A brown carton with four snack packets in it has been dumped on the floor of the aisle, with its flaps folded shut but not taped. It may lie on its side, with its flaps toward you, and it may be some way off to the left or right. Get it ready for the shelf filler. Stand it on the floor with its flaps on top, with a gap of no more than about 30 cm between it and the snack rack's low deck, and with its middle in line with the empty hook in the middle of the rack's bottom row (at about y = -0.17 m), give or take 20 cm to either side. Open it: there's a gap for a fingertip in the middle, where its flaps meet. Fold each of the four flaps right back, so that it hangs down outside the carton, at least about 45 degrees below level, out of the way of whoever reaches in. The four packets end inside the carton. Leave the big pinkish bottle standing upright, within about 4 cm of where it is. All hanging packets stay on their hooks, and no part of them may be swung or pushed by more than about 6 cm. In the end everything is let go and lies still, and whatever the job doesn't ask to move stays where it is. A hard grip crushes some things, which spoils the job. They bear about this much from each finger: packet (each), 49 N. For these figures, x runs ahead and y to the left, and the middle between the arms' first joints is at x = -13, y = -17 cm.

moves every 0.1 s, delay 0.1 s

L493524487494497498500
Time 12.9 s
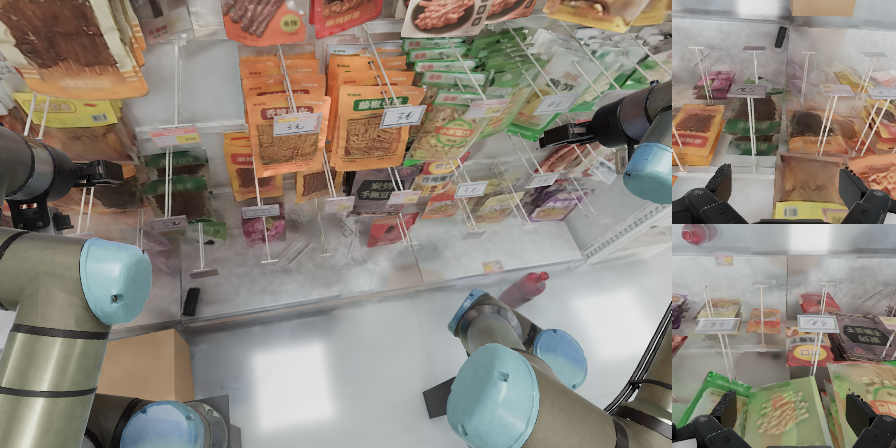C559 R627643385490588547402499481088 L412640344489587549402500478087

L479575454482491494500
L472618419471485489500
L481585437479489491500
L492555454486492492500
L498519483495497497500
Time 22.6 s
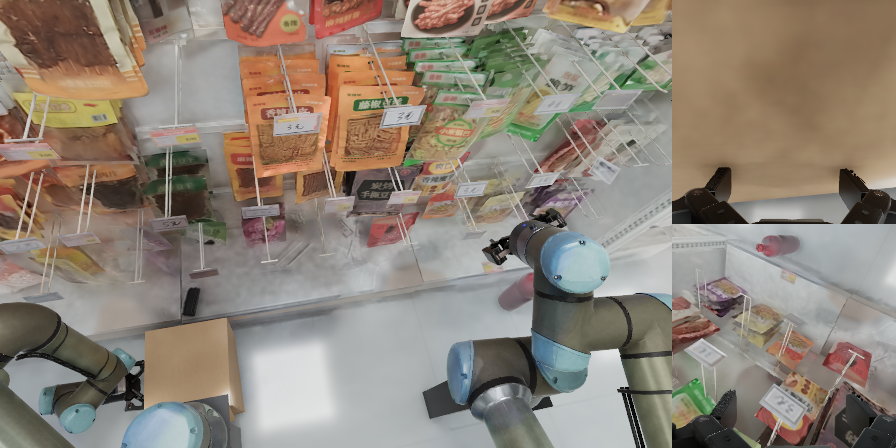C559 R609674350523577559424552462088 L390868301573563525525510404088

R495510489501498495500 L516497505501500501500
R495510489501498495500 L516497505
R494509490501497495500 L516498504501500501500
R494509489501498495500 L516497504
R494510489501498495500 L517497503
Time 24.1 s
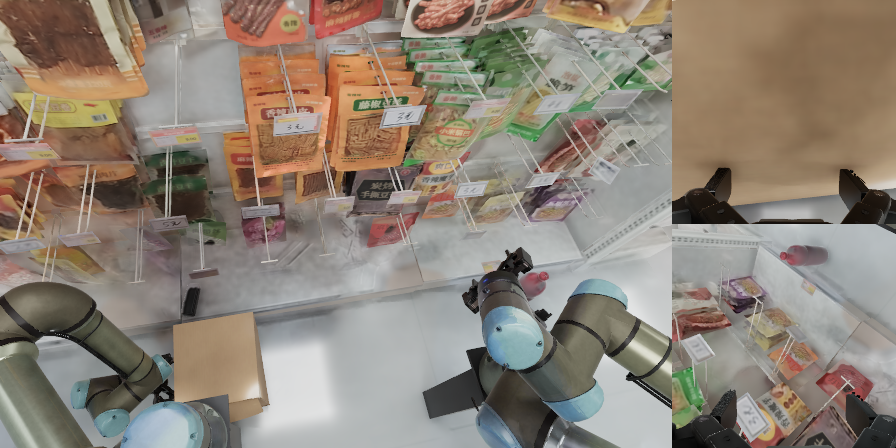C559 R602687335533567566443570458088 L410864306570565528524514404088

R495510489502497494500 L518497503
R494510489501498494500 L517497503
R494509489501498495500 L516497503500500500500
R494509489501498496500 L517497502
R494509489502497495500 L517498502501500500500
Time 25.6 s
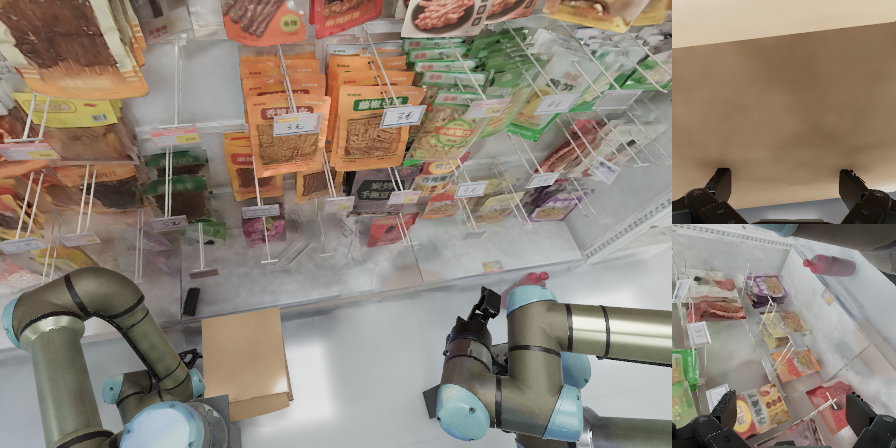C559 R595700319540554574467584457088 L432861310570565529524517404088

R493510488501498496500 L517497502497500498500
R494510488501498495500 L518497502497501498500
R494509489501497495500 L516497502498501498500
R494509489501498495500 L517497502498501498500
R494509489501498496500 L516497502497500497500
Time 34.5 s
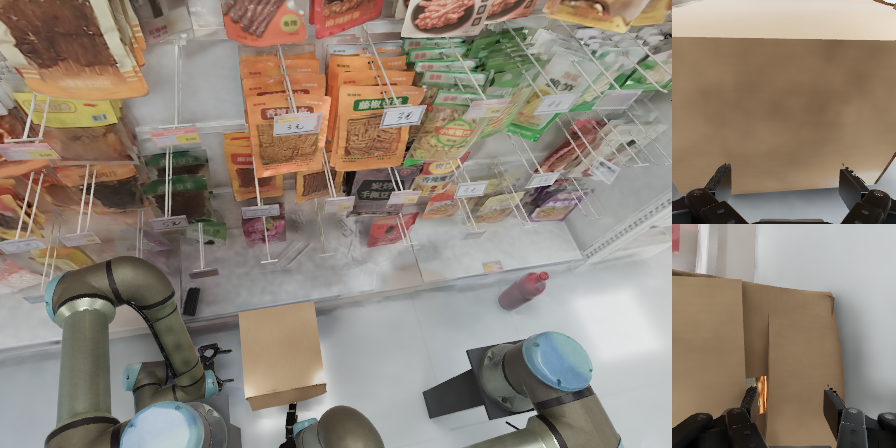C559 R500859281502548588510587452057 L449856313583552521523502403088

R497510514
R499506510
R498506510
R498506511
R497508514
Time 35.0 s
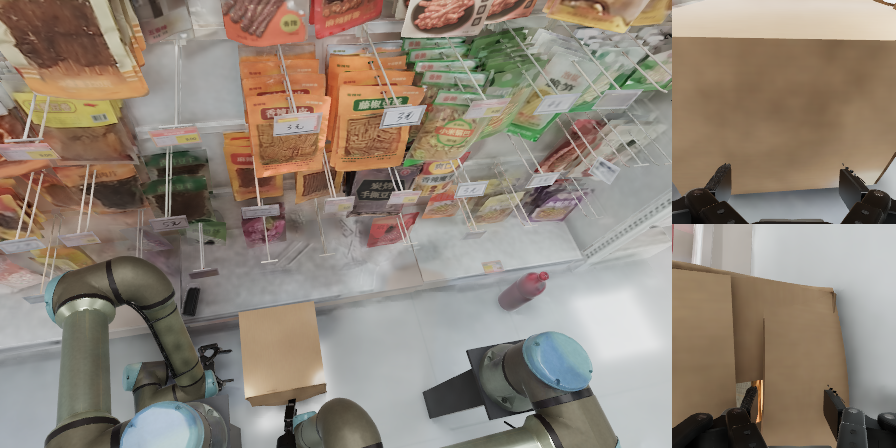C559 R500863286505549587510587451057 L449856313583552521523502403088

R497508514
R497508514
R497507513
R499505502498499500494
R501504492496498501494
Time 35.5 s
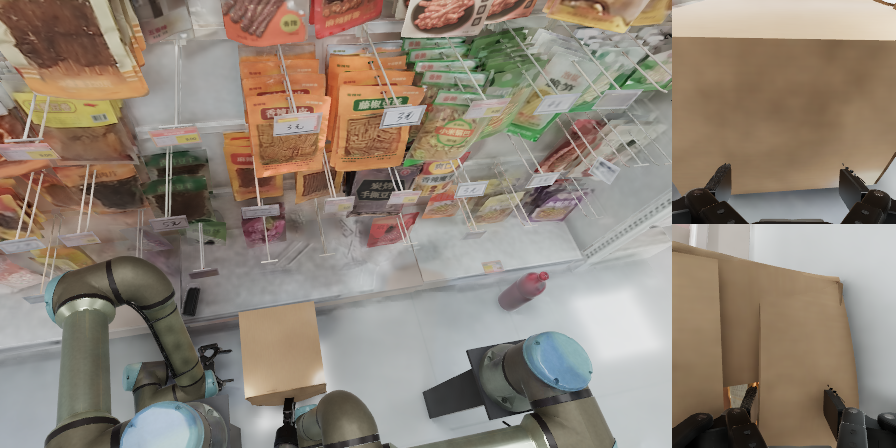C559 R498866291505549587510587451057 L449856313583552521523502403088

R502502490496498501494
R504505488494498500489
R503505486493496501490
R503506481491495502490
R507506485493496501491
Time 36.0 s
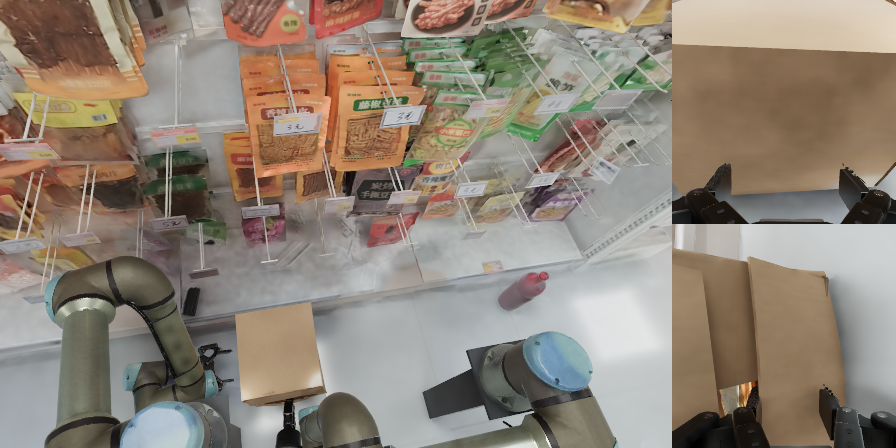C559 R498866287499554584510584446047 L449856313583552521523502403088

R506509488494498500500
R500500500500500500500
R500500500
R499493506503501500500
R497497501
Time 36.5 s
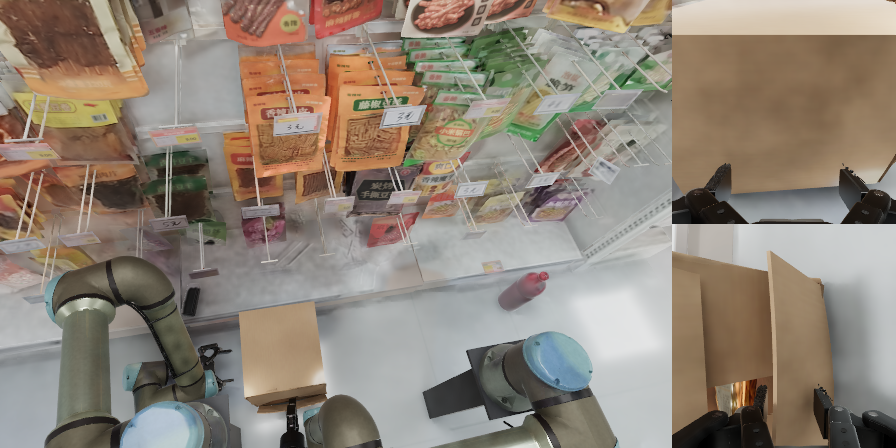C559 R500866285498557582512582444041 L449856313583552521523502403088

R498498501
R498498500
R498498500
R498499500
hold
hold
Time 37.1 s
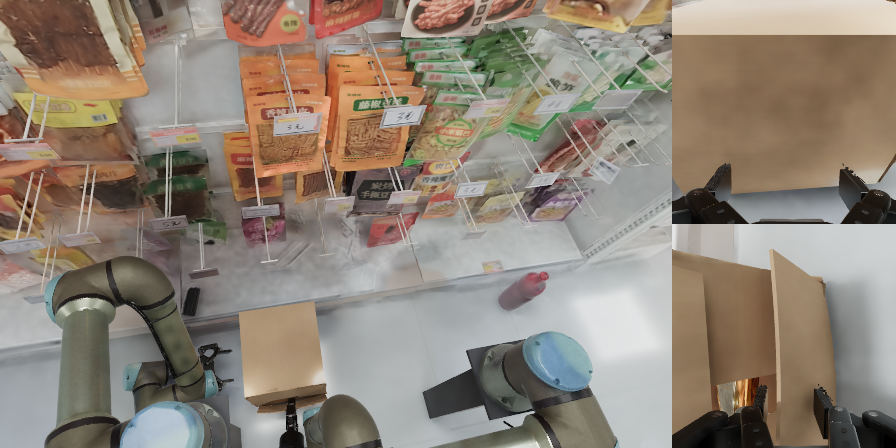C559 R499866285498557582511582444041 L449856313583552521523502403088

hold
hold
R501504497497499500500
R502508495494498500500
R502508495495498500500
R502505494496498501494
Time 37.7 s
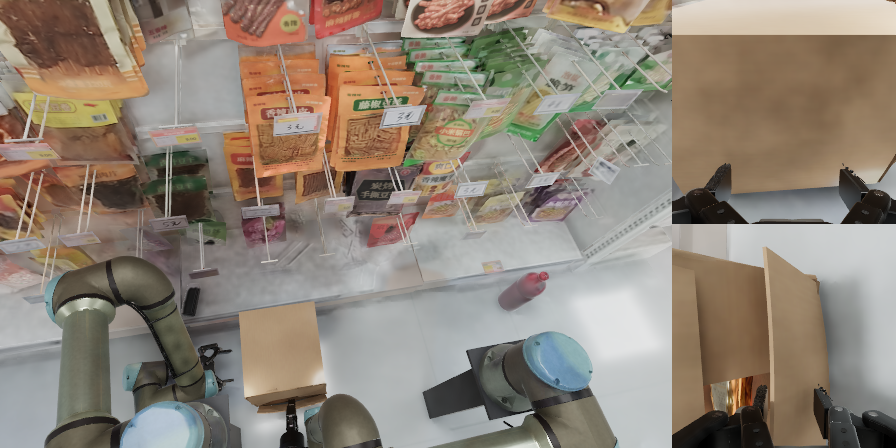C559 R499867284496560580512580441041 L449856313583552521523502403088

R503503492496498501494
R504504489495497501494
R502502489495497501500
R501502490496497501500
R501501493497499501500
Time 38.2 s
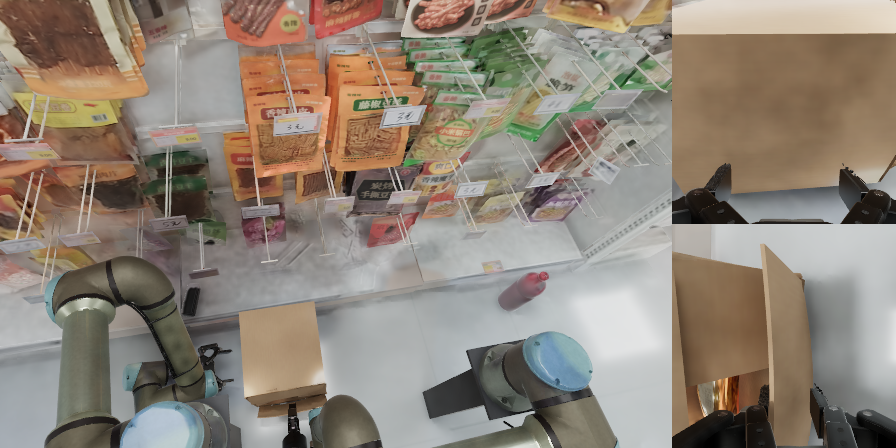C559 R500868281493565576512576436035 L449856313583552521523502403088

R501502494496498501479
R501503494495497502479
R501504494494495502479
R500504496496497502493
R503504498498498501493
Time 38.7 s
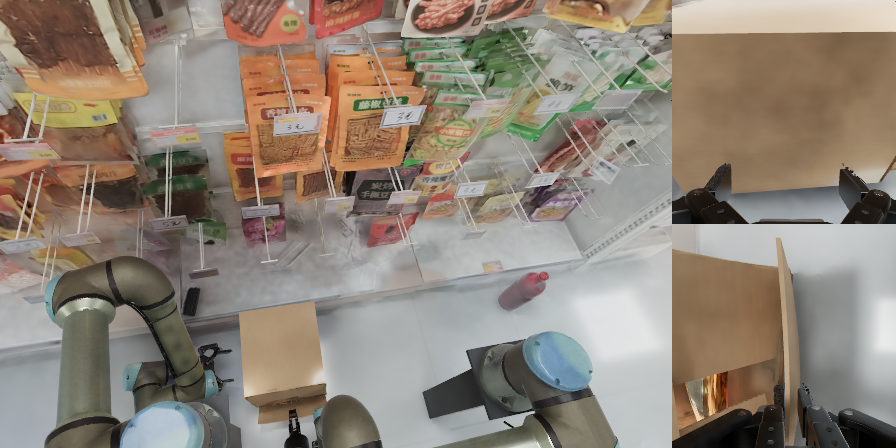C559 R500869278487570571513572432014 L449856313583552521523502403088

R503504499499500500493
R502503499500500500487
R502502499500500499492
R502498498500500500493
R503494497500500499495
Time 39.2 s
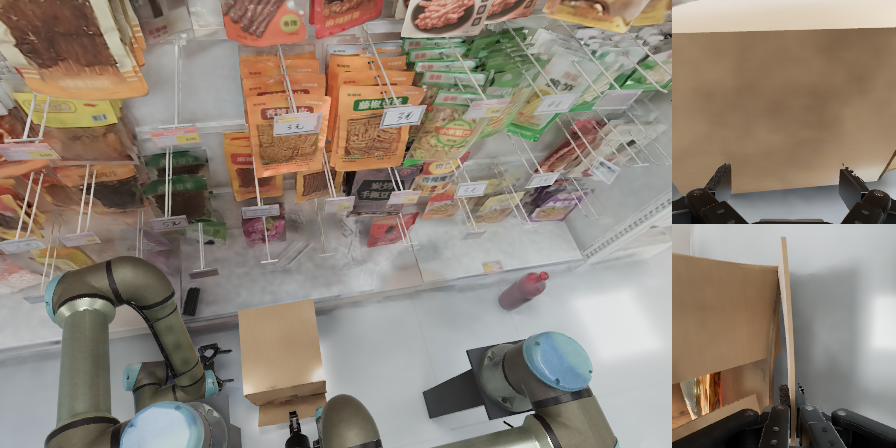C559 R500870278486570570513571431006 L449856313583552521523502403088

R500490496500500500495
R499489496500500500495
R499493497
R499496498
hold
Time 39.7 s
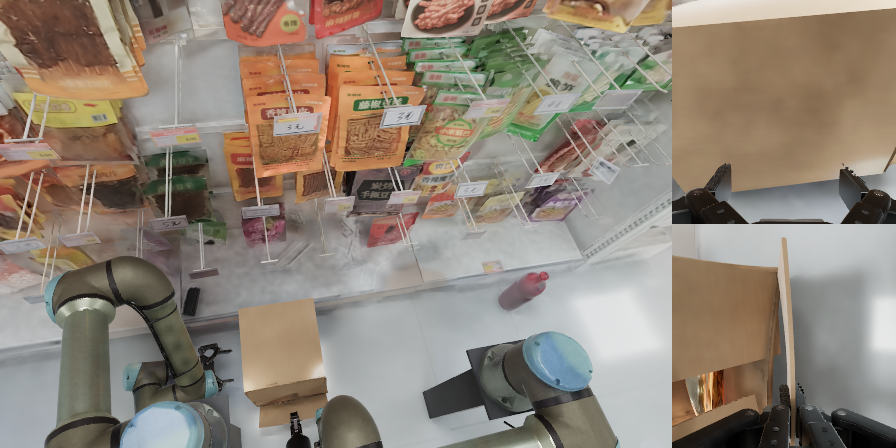C559 R501867277487571570513571431005 L449856313583552521523502403088

hold
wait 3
R502495495
R504491492
R506488490
R504492494
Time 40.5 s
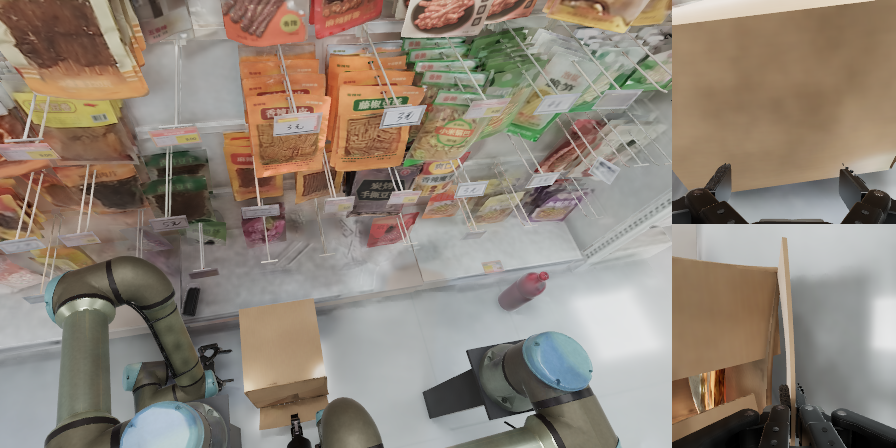C559 R502864275487571570513571431005 L449856313583552521523502403088

R505491494
R505490493
R506487491
R506488491
R506488491
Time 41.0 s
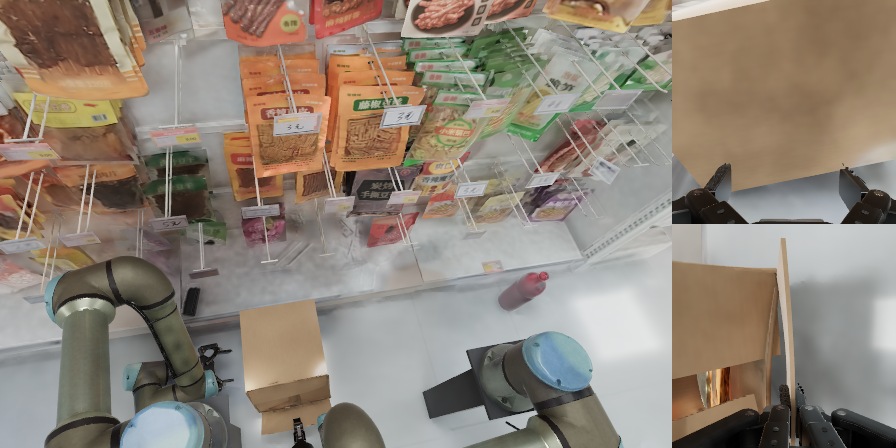C559 R504860272487571570513571431005 L449856313583552521523502403088

R506488491
R505490492
R505489493
R506489493
R506487492
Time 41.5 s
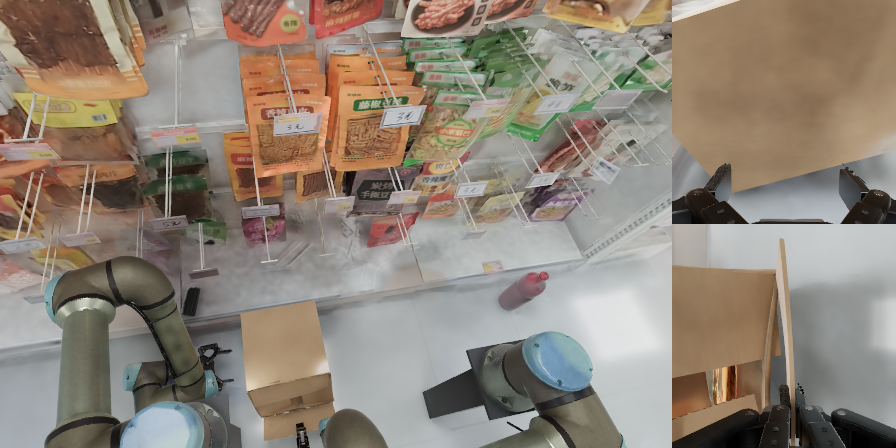C559 R506854268487571570513571431005 L449856313583552521523502403088

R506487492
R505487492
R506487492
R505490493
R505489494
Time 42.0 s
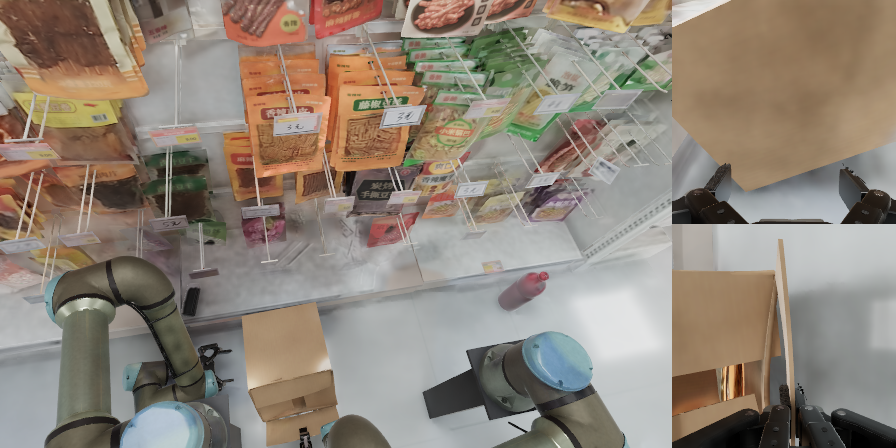C559 R509849264487571570513571431005 L449856313583552521523502403088

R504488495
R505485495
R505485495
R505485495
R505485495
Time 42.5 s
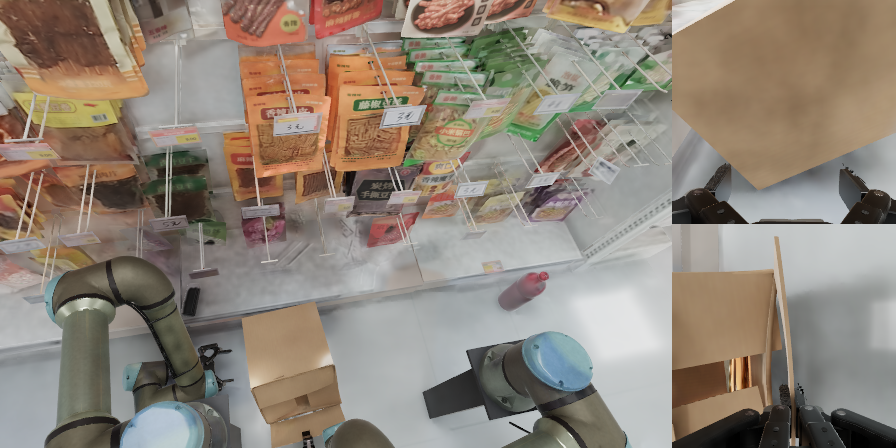C559 R511843262487571570513571431005 L449856313583552521523502403088

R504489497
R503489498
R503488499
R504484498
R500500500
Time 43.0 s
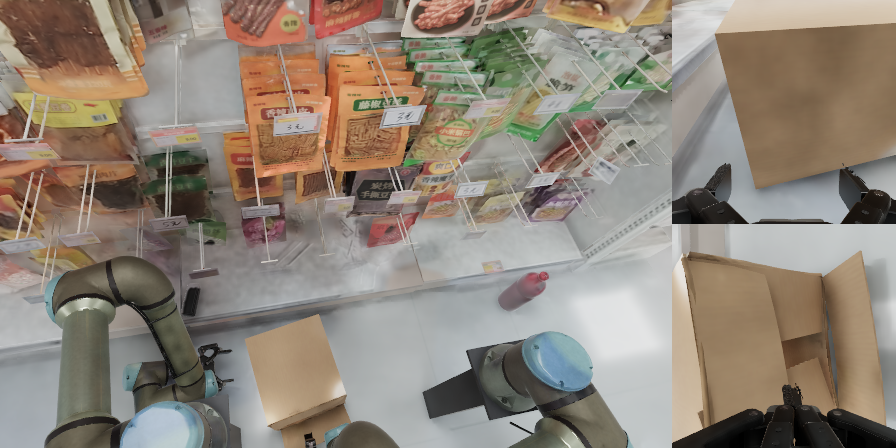C559 R512837261487571570513571431000 L449856313583552521523502403088

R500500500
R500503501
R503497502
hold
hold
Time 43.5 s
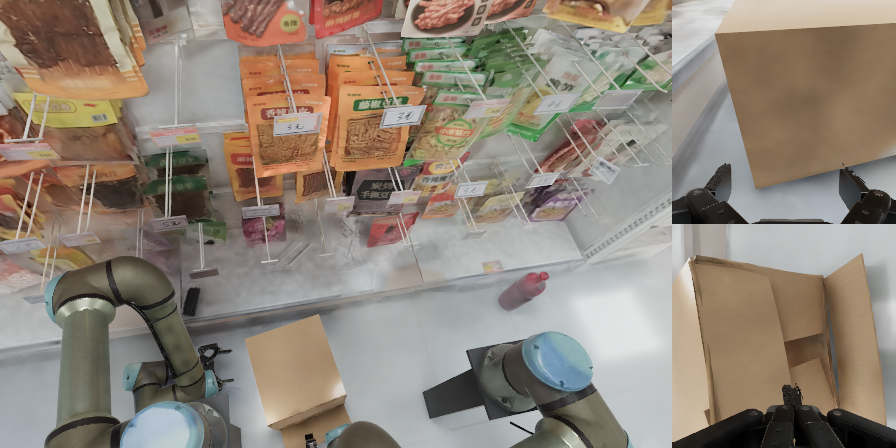C559 R513836260487571570513571431000 L449856313583552521523502403088

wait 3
R502506499500499500514 L497502498
R505511498500498500511 L494504495500500502500
R507516497500497500511 L492506494499500503500
R507516497 L492505494499500504500
R506516497500498500500 L491505494500500503500
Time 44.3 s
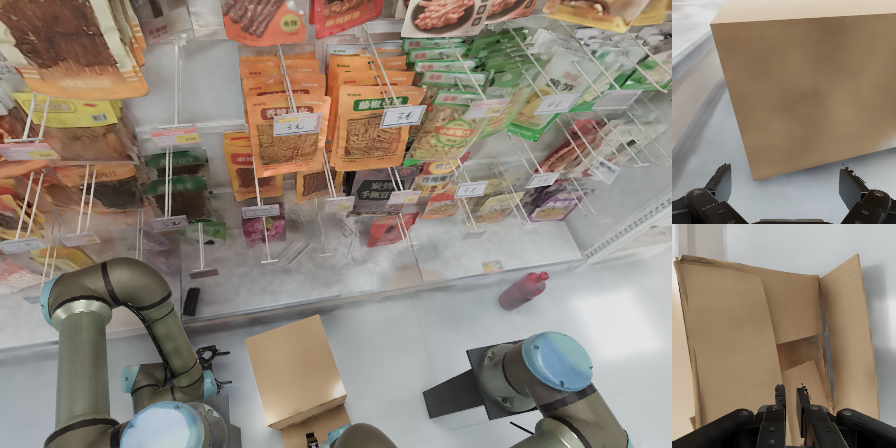C559 R514840260485571569515571431011 L447857311582554521523502403088

R506515497500497500500 L491505493500500503500
R505511497 L494504495
R505511497500498499512 L494504496499500502500
R505512497500498500512 L494504495500500503500
R507516497500497500512 L492505494500500503500
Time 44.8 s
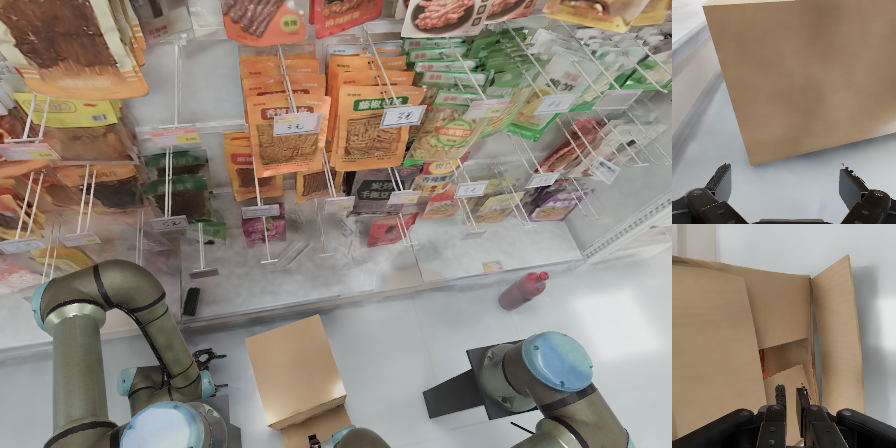C559 R516845259483571569517571431017 L444859309580557521523503403088

R507516497 L492505493500500503500
R507516497501498499500 L492506493499499503500
R507515497501498499500 L492505494499499503500
R507514497500497500500 L493504495500500503500
R506513497500497500512 L494504493500500502500
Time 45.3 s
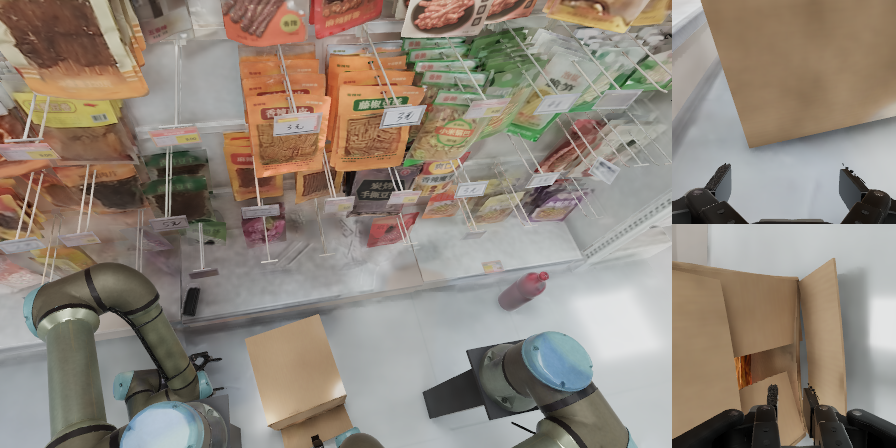C559 R519852258481571568519571432023 L441861306577561521524504403088

R506514497500497500512 L493505494500500503500
R506515496500498500511 L492505494499500503500
R507516497500497500500 L492505493499500503500
R507516497 L492505493500500503500
R507516497500497499500 L492505494500500503500
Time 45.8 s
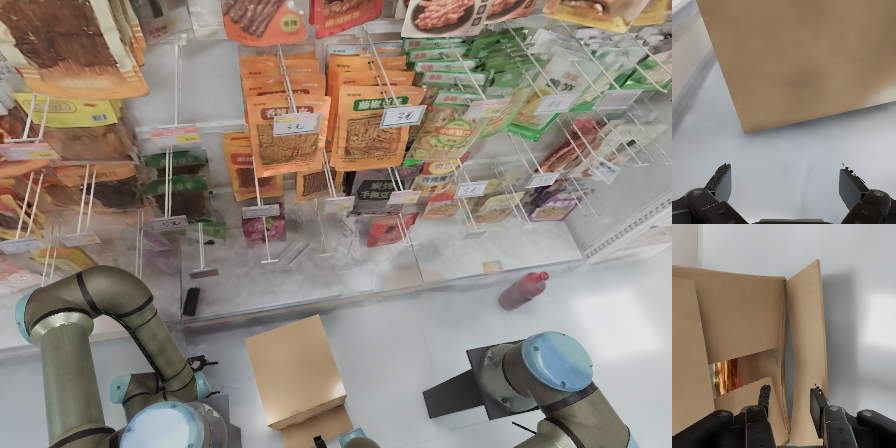C559 R521859257478571567521571433035 L437864304574564521523505403088

R506513497 L494505494
R505514498500497500507 L493505493499500503500
R505515500500498500507 L491506493500500503500
R504517502500497500506 L489507492500500504500
R504516502 L489507492500500504500
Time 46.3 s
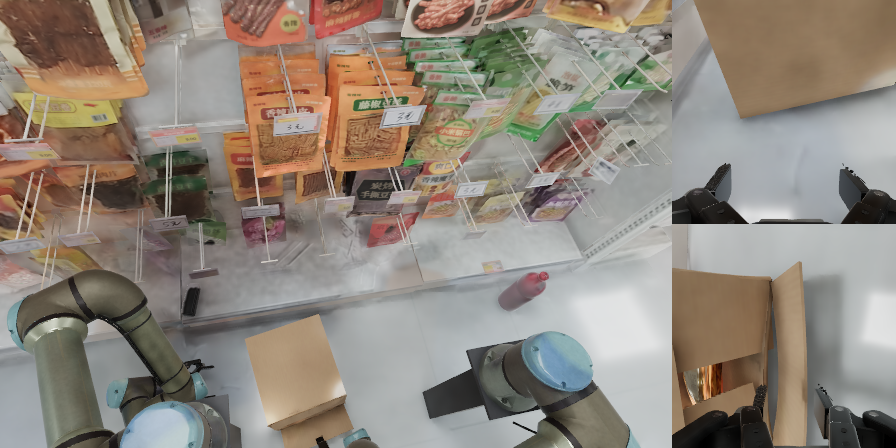C559 R523865256476571566524571433042 L434866301571568521523505403088

R504516502500498500500 L489507492499500504500
R501512506 L489507492499500504500
R498510509 L488507491499499504500
R496507512 L488507492500499505500
R497507511 L489507492500500504500
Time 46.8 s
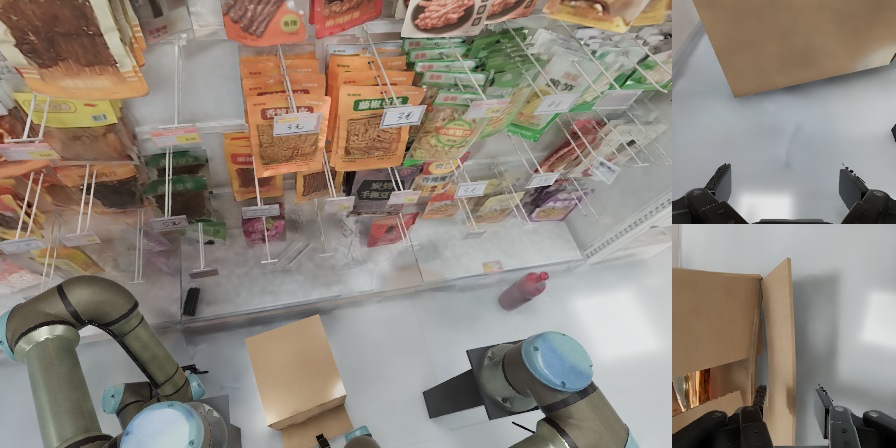C559 R523871258475571566525570434042 L428869297566572520523506403088

R498506510 L491507492500500504500
R497503509500500500484 L495504494
R497500509500500500484 L498502498
R497497509501500500484
R499498508
